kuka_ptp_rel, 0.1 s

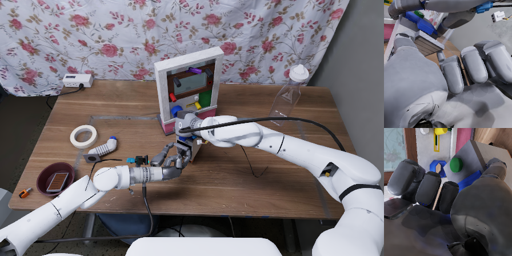R joints 6 -44 -74 -115 -68 18 42, 562 8 180, 58 -30 -76, -48 -88 -1, 70, tips -48 -129 235, -47 -216 236, -13 -144 135, 8 -147 132, 29 -154 129. L joints 52 65 35 -117 162 15 30, 473 54 184, 89 -40 19, -38 -91 -17, 51, tips -65 136 226, -65 199 227, -25 147 126, -5 153 128, 13 161 121. Camera -9 17 968, 59 -1 -81, 1 -100 2

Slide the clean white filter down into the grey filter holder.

R: GRIP(26.9)
L: PTP_REL {A1 -0.05, A2 -0.43, A3 0.23, A4 0.21, A5 0.49, A6 -0.05, A7 -0.27}
L: GRIP(7.0)
